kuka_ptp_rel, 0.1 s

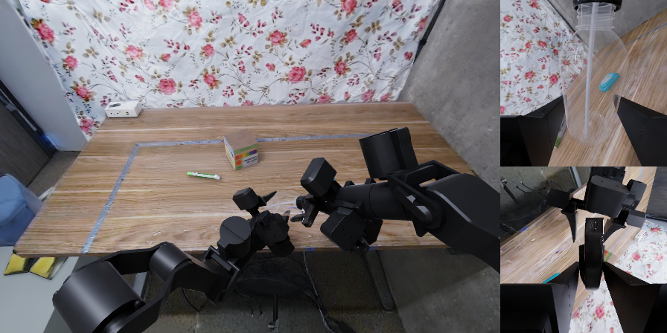R joints 20 68 62 -44 -15 -124, 290 -98 226, 50 47 -73, 31 69 66, 25. L joints -40 106 31 72 -1 43, 353 -34 136, 78 -62 -7, -49 -54 -68, 56. Camera 7 38 637, 69 0 -72, -3 -100 -2

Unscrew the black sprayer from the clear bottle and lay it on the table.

R: PTP_REL {A1 0.05, A2 -0.04, A3 0.01, A4 0.08, A5 -0.02, A6 -0.73}
R: GRIP(11.9)
L: GRIP(49.2)
